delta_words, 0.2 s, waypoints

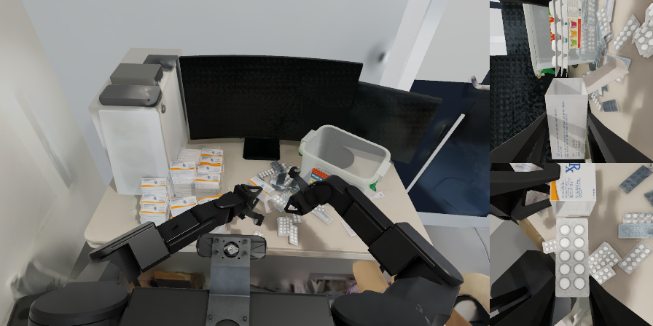R 158 773 613, -54 81 22, 67 26 70, 33. L 55 778 674, 71 25 65, -19 97 -17, 39. Camera 945, 1 69 73, 100 -1 0

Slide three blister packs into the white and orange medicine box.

R left 3 down 3 away 2 tipaway 0 close 5 L right 0 close 2
